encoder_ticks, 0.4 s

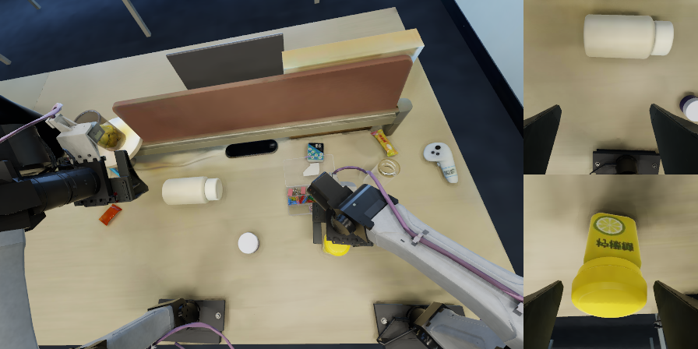R joints 39 96 69 -62 0 43, 196 -119 90, 2 1 -100, -8 -100 -1, 87. L joints 14 85 103 -76 6 9, 304 372 299, 53 3 -84, 4 -100 -1, 87. Camera 149 -11 715, 37 14 -92, -1 -99 -15
2495,3142,2832,1346,2050,2543,87,2202,3010,3216,1184,2112,2156,87

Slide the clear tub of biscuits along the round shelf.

2491,3114,2912,1263,2054,2540,86,2290,2934,2948,1583,2130,2126,87
